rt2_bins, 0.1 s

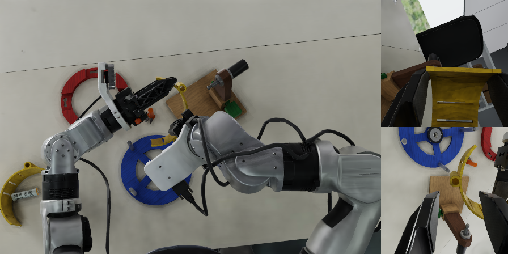R 263 -4 179, 24 28 -93, 73 58 36, 37. L 375 16 161, 47 -88 12, -38 -7 92, 54. Camera 87 -5 919, 26 -2 -97, -6 -100 0

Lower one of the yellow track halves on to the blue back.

0 130 130 122 128 127 129 142 128 128 128 128 128 128 217
